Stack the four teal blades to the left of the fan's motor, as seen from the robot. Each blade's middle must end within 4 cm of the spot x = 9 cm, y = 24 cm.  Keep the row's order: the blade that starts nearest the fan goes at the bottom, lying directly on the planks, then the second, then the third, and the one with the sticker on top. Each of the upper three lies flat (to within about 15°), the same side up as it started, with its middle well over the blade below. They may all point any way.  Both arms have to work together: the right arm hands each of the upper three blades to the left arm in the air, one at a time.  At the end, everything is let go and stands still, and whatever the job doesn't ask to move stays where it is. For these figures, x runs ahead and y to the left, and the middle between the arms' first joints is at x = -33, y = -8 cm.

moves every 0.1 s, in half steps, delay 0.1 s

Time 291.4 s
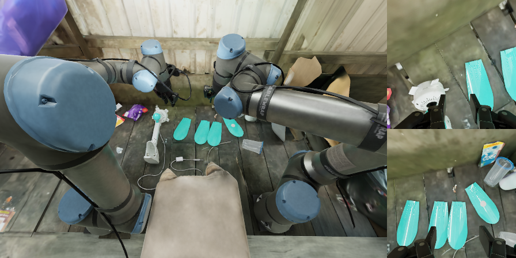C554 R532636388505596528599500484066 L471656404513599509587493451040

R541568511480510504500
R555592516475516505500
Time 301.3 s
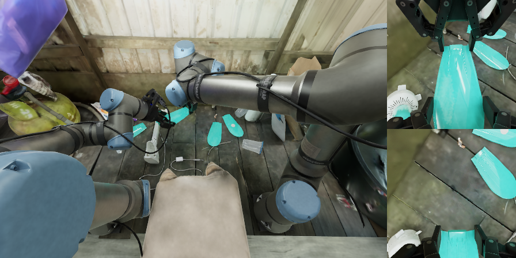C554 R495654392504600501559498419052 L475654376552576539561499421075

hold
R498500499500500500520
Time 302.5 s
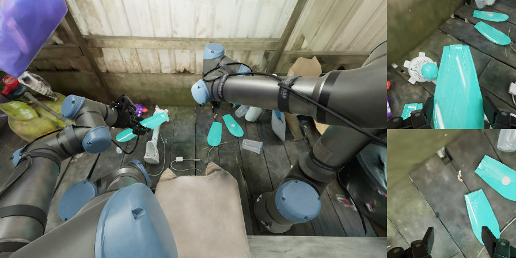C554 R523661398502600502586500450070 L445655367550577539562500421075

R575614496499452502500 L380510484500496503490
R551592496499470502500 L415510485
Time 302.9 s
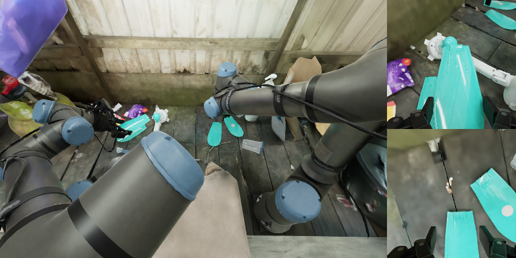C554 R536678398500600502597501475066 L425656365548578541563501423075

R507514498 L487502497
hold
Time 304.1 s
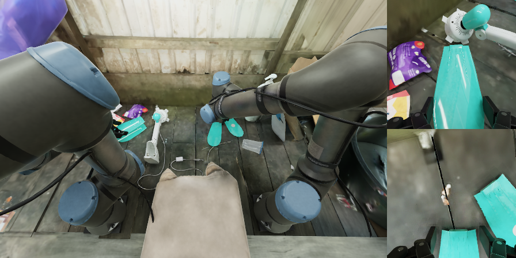C554 R537690400508600501597493478066 L412677377547579540563502423075

R502502501500500500479 L503558500
R502500501500500500479 L503538500
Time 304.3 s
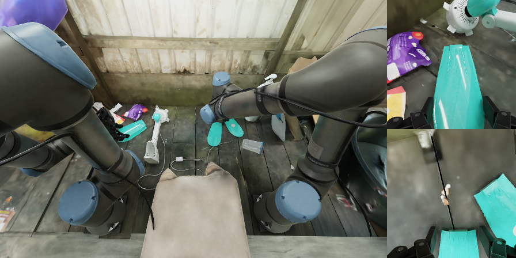C554 R538691400508600501597493478066 L412684378547579540563502423075

R502500501500500500480 L501514498500498500514
R500500500500500500493 L501508498500498500513
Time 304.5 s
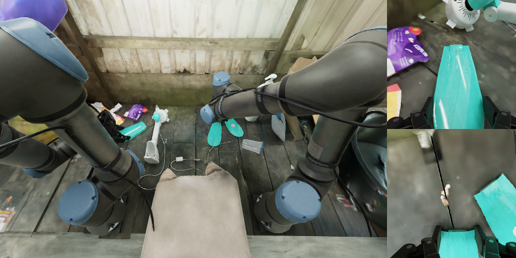C554 R538691400508600501597493478052 L412687378547579540563502423075

R500486500500500500488 L503502500500500500513
R500472500500500500488 L503500500500500500505
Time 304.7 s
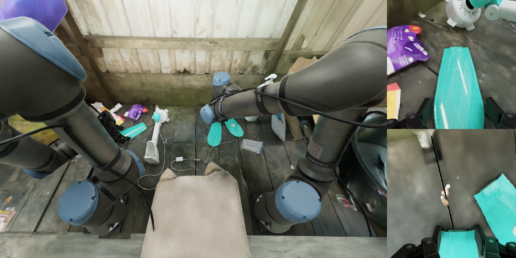C554 R538691400508600501597493478052 L412688378546579541564502423085

R488434498502506501488 L503484500
R477410496502510501490 L501468498
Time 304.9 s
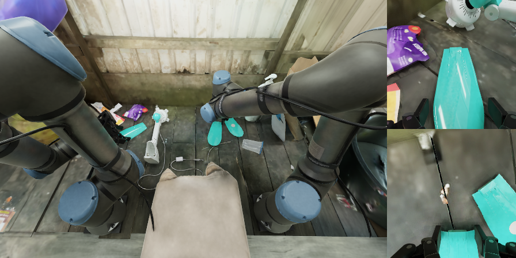C554 R538688400508600501597492477052 L412688378547579541564502423088

R458384493502520501490 L504430498
R448380490502524501490 L506402500
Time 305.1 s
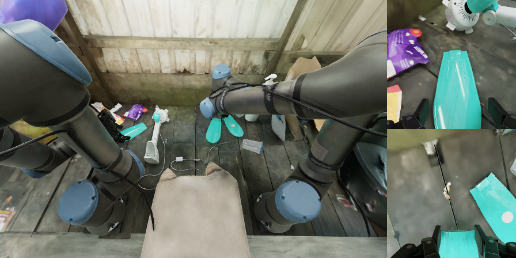C554 R535679400508600501596493473052 L412684378547579540564502423088

R419394484503538503490 L516374500
R399412480503548503490 L525366498
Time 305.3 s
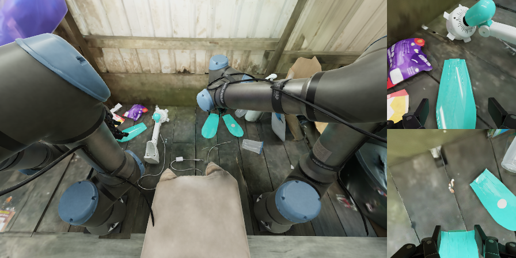C554 R530668399508600501593493465052 L413674377547579540564502423088

R379438475503556503490 L553372493501502498500
R377448474503558503490 L574382487
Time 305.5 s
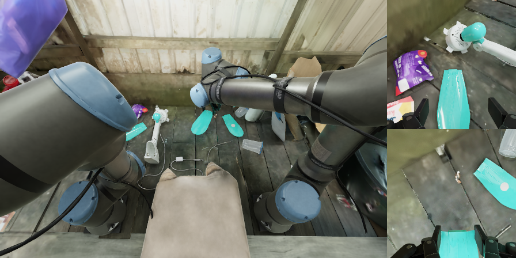C554 R520661397507600501586494450052 L416662377547579540564502423088

R385468475503554503490 L606416483501506498500
R395476478502550501490 L622436480
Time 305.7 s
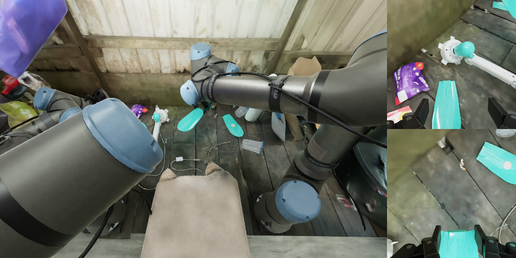C554 R509657395506600501576496435052 L423652376548578540563502423088

R425486483502536501490 L636464477500506497500
R448492487502526501490 L640474475500504497500
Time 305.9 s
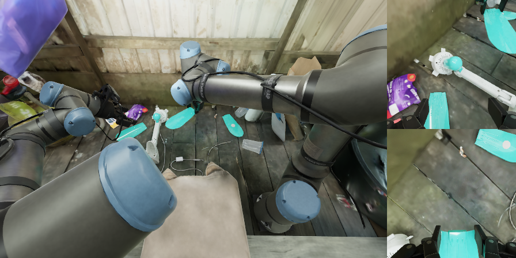C554 R500655393506600500565496424052 L435647374548578540562502421088

R478496495500512500490 L633486477501504496500
R488498498 L623492479500504497500
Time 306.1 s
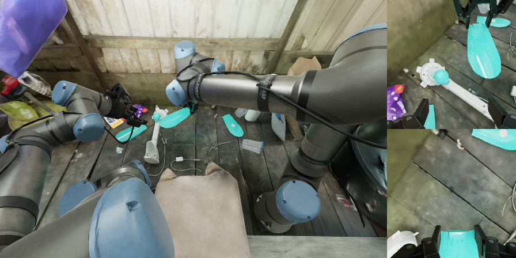C554 R495654392506600500559497419052 L451644371550577539561501420088

L588498483
L561500487
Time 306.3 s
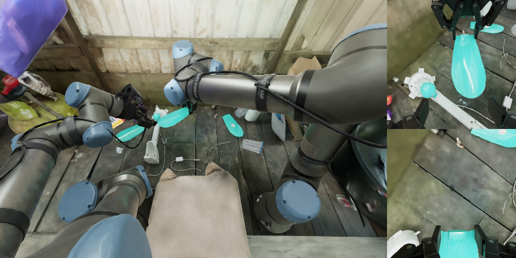C554 R495654392506600500559497419052 L458644370551577539560501420088

L526502494
L513502498
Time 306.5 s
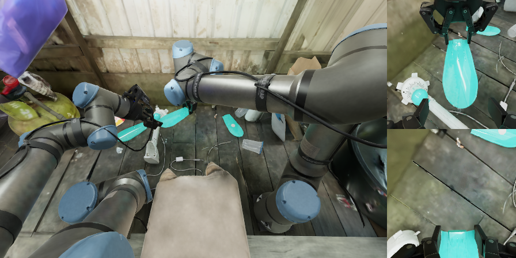C554 R495654392506600500559497419052 L463644369551577538560500420088

hold
hold
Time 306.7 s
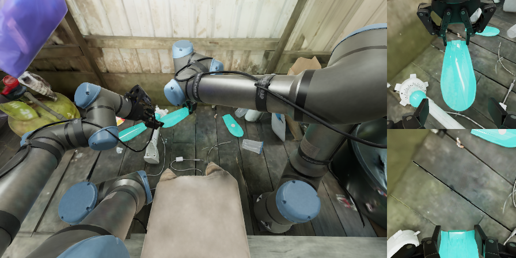C554 R495654392506600500559497419052 L464644369551577538560500420088

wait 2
L512510505
L524520512501500498500
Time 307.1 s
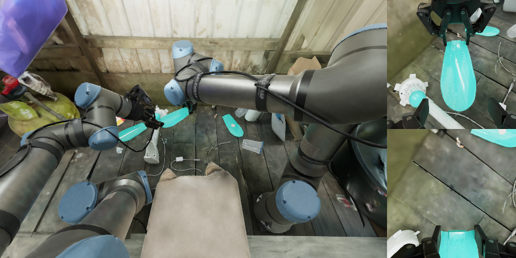C554 R495654392506600500559497419052 L464644369551577538560500420088

L546542526
L558556537500500497500
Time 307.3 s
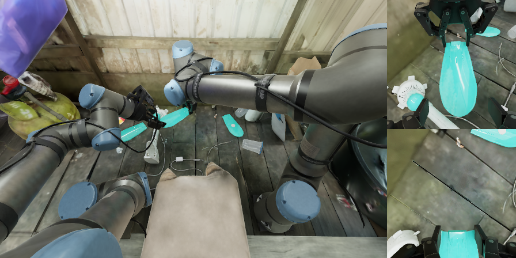C554 R495654392506600500559497419052 L466646371551577539560501420088

L552552531
L534536521
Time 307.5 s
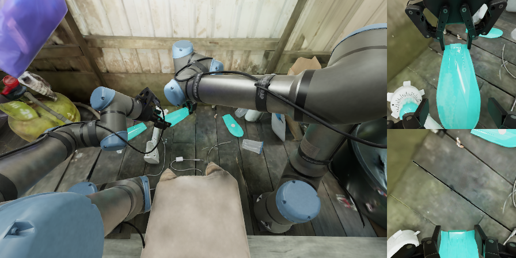C554 R495654392506600500559497419052 L472651374552576539560500420088

L513516509500500500473
L506508505500500500473
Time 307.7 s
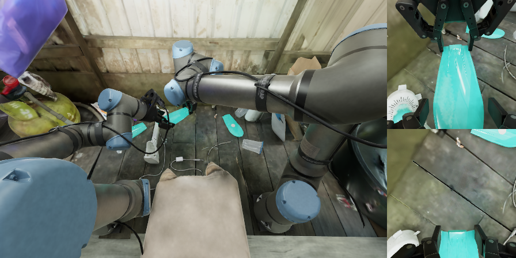C554 R495654392506600500559497419052 L474654376552576538560500420087

L500500500500500500474
L500500500500500500485
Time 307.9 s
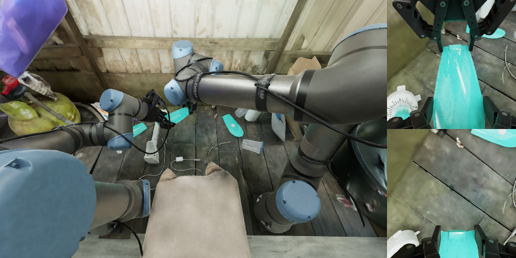C554 R495654392506600500559497419052 L475655376552576538560500420076

L500500500500500500485
L500500500500500500485
R500500500500500500520
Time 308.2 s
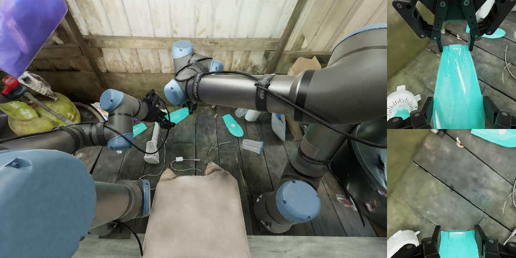C554 R495654392506600500559497419052 L475655376552576538560500420076

R500500500500500500520
R512494510500500500520 L488500492
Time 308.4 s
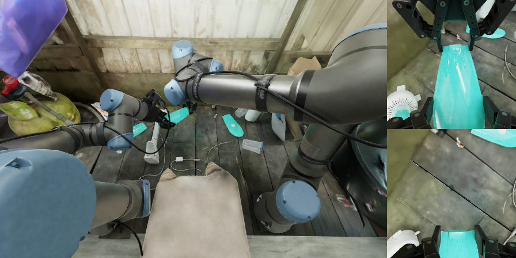C554 R495654391506600500559497419057 L475655376552576538560500420076

R526488519500500500510 L476500482
R561484539502488501500 L442498466
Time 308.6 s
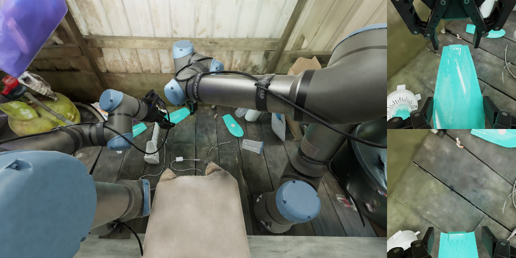C554 R496654392506600500559496419072 L474655375552576538560500420075

R586482550502476501500 L417498458
R600496549502456501500 L382498465502496501490
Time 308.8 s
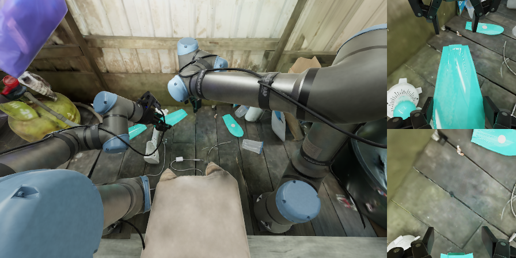C554 R502652396506600500562497422072 L468655372552576538560499420075

R595508536503444500500 L370500476500496503490
R589520526503436500500 L360502485500494506490
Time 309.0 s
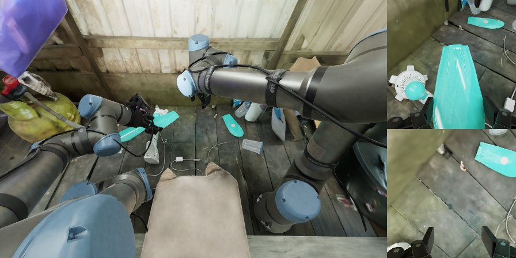C554 R511652400505600501573497431072 L457655369551577539560500420075

R583522523503436500500 L360502488500496506490
R581528522503438500500 L370504489502496504490
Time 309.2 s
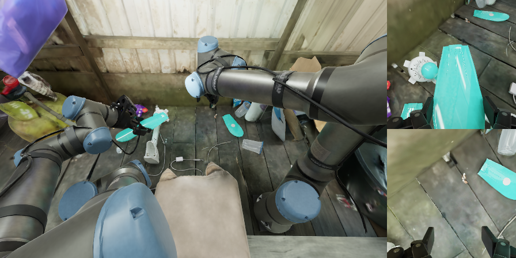C554 R519654402505600503585497448072 L445655367550577539562501421075

R580530521504438501500 L381508485
R582538520504438501500 L415508485500498503490
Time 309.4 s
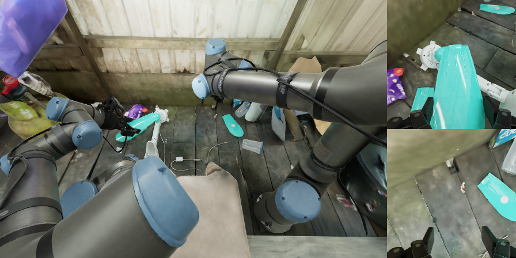C554 R526657404504600505594498466072 L433656366548578540563501422075

R580544521503436503500 L441506489
R580558521502436501495 L474502496
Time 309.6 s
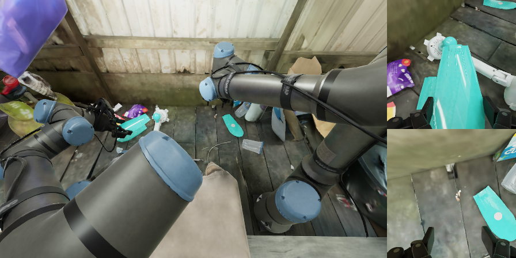C554 R533661406502600507599499486072 L425657365548578540563502422075

R580568521502436501495 L487500500
R577578518502442501494
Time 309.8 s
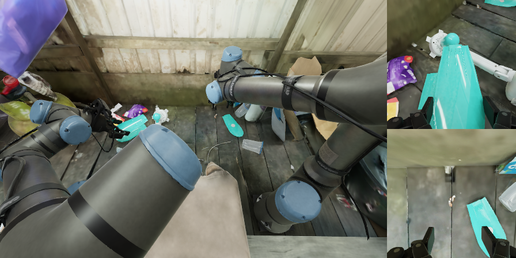C554 R541666408500600507600499506070 L423657365547578540563502422075

R571582516502446501500
R551568512502460501500
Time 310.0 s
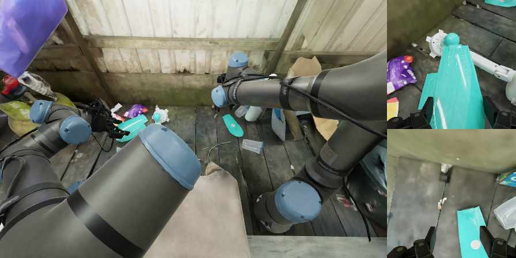C554 R547673410498600508597500525067 L423657365547578540563502422075

R536552507500472500500
R516524503500488500500
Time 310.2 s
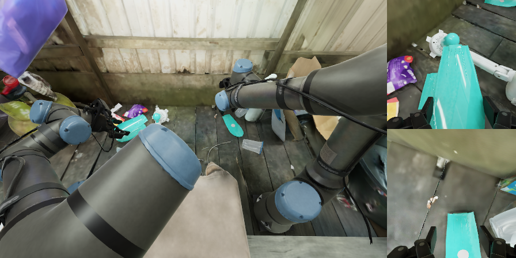C554 R552679411497600508593500537066 L423657365547578540563502422075

R509510502
hold
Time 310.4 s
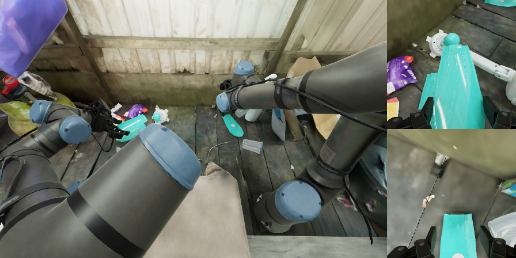C554 R553681411496600507592500540066 L423657365547578540563502422075

hold
R497512513504500501500 L492508509
R492526525507500501500 L485518521
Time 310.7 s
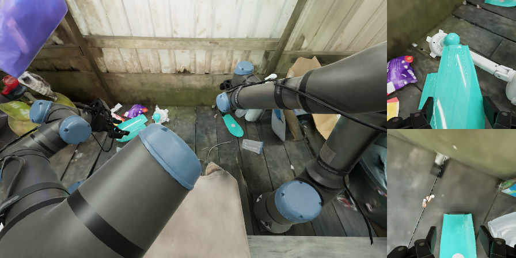C554 R553681411496600508592500540066 L423657365547578541563502422075

R492542522507500501500 L465544544
R495546512 L454564560
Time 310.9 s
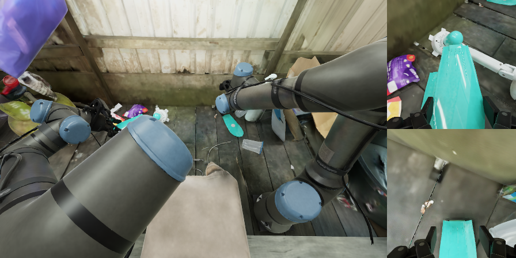C554 R552684413496599510592500540066 L420659367547579541563503422075

R499534504 L455598559
R500520503 L466616550
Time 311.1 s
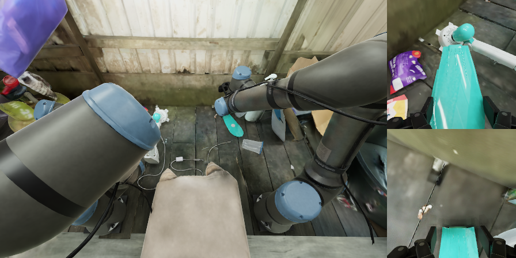C554 R552688414496599511592499540066 L416665373547579541563503422075

R501506498 L484610525
L495592512
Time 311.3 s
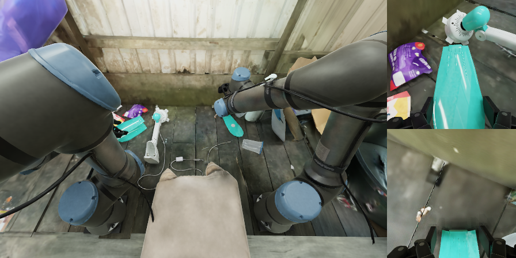C554 R552690414496599511592499540066 L412676377547579541563503422075

R500502500501500498479 L503556500
R500500503501500498479 L503536500
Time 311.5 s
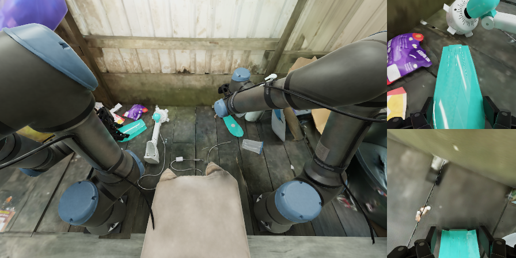C554 R552690414496599511592499540065 L412684378547579541563502422075

R500500503501500498481 L503514500500498500514
R502500501500500500494 L503508500500498500512
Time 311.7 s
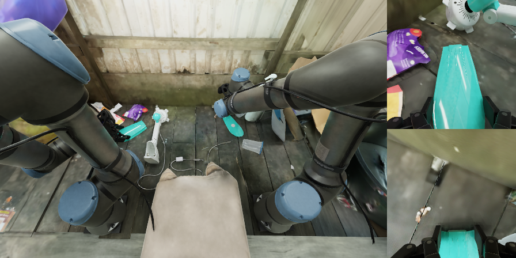C554 R552690414496599512592499540052 L412686378547579541563502423075

R500484500500502500488 L504502498500500500512
R498466499500502500488 L504500498500500497505
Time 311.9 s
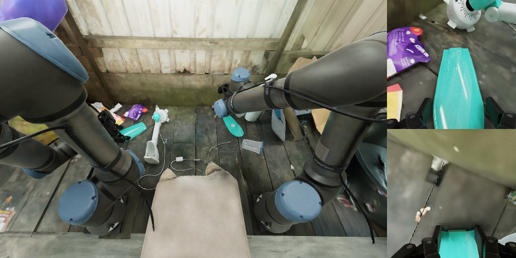C554 R552690414496599511592499540052 L412687378546579541564503423085

R480426493500514500488 L504484498
R464400487500522500490 L502468501
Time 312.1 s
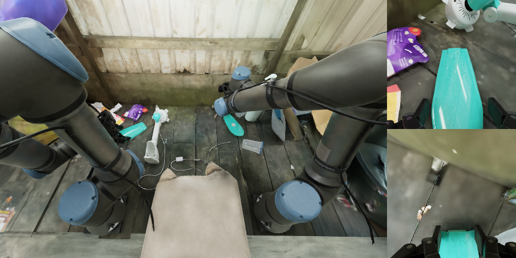C554 R552686414497599511592499539052 L412687378547578541564502423088

R439384479502540501490 L502430501
R428388473502548501490 L506404500
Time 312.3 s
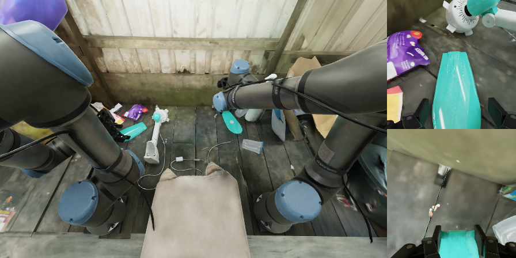C554 R548677413498599511595499530052 L413683378547578541564501423088

R414412468502558501490 L517374499
R408434466500562500490 L527368496502502501500
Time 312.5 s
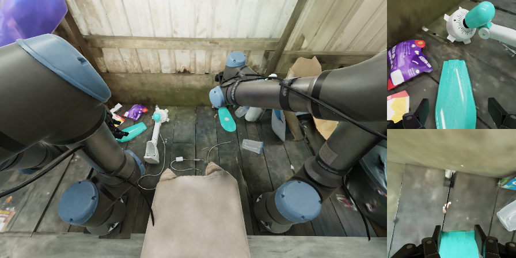C554 R541667410499599512599499514052 L413674378547578541564501423088

R405458464500564500490 L555374491
R403462462500564500490 L574386487500504500500
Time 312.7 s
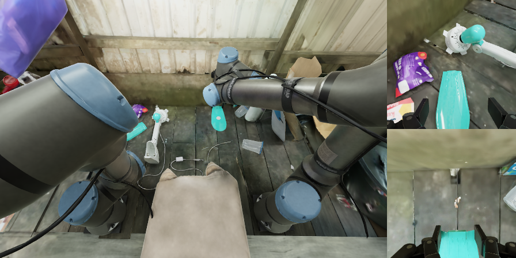C554 R532662407502599511600499494052 L416661377547578541564502423088

R405470464502564501490 L605418482
R405472464502564501490 L620438479500504497500
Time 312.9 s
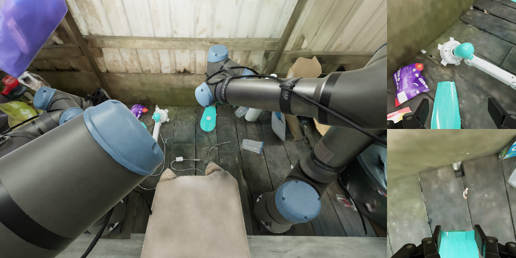C554 R524659403504599511597499474052 L424652376548578540563501422088

R405480464500564500490 L636466477500504497500
R403484462500564500490 L639474476501506496500
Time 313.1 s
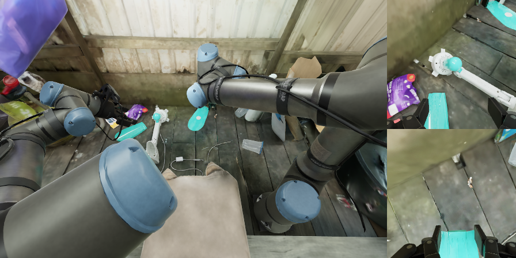C554 R515657400506599510589500455052 L435647374549578540562501421088

R409486465500560500490 L630488477
R418488467502556501490 L620492476500504497500
